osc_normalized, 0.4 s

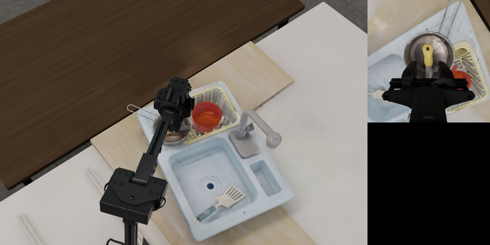R 292 241 154, -4 7 -100, 66 75 2, 39. Camera -8 -194 1026, 31 41 -86, 80 -60 0

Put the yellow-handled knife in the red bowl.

[-0.001, 0.008, -0.124, -0.014, 0.009, -0.008, -0.36]
